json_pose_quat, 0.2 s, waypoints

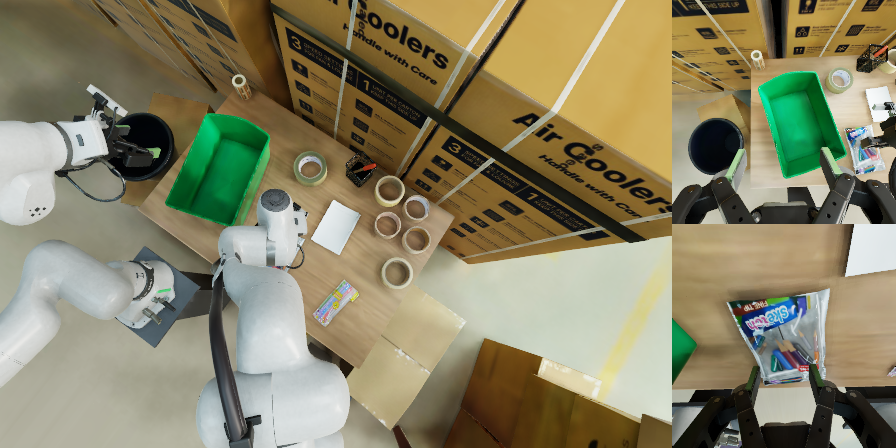R 320 21 73, -28 1 -96, 1 -100 -2, 59. L 353 360 406, 52 0 -86, -2 -100 -1, 86. Camera 329 -215 1201, 15 10 -98, 57 -82 0
{"right": {"position": [0.320, 0.021, 0.073], "rotation": [0.008, -0.990, -0.005, 0.142], "gripper": 0.059}, "left": {"position": [0.353, 0.360, 0.406], "rotation": [0.003, -0.963, 0.013, -0.268], "gripper": 0.086}}

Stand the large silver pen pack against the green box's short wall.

{"right": {"position": [0.325, 0.025, 0.075], "rotation": [0.001, -0.990, 0.001, 0.139], "gripper": 0.060}}
